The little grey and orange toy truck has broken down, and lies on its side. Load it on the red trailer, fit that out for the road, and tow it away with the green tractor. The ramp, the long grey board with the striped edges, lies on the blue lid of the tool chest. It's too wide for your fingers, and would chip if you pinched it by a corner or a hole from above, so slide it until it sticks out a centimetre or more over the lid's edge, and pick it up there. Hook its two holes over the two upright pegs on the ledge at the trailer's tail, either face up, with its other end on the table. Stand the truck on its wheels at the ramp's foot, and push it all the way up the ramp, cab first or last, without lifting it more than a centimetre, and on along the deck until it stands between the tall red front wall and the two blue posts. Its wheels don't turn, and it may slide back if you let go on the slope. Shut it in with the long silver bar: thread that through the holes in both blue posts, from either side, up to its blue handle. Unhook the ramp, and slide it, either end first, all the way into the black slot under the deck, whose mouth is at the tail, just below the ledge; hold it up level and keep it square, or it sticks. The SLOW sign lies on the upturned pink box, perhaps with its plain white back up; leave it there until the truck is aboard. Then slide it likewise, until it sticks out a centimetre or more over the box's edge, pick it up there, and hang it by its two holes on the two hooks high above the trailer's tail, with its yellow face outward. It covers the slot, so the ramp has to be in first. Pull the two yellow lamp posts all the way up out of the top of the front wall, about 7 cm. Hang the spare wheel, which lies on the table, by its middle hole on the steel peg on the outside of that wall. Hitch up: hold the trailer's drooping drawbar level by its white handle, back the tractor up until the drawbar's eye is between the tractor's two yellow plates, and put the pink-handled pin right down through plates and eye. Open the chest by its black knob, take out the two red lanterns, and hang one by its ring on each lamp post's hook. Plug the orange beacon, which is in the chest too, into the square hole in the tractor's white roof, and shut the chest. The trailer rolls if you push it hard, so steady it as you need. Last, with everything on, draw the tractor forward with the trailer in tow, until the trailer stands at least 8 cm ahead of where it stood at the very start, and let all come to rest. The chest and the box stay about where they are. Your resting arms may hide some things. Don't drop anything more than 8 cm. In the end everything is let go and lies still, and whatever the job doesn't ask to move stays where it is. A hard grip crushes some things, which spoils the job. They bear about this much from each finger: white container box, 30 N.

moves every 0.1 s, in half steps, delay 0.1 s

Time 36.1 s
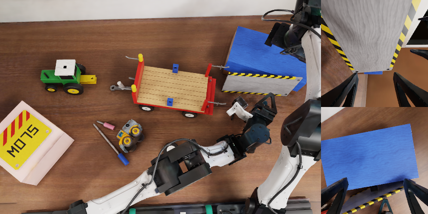C569 R598679369519592534586501449085 L591704339549503587502400502055

L502482496
L498508501
L498518501
L498516501
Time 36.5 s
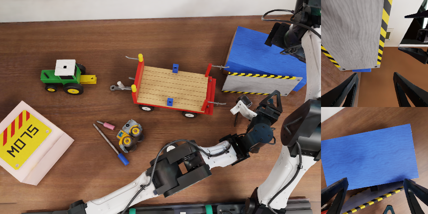C569 R598679369519592534586501449085 L592698338549499587498400500055

L498516501
L498514501
L498512501
L498512501
L498510501
L500510500
L500510500
L501508502
L501508502
L500508500
L500508500
L500508500
L500508500
L500508500
L498480494502500499500
L497450488505502494500
L495422482508502490500
L498386475509504484500
L501346473513504479500
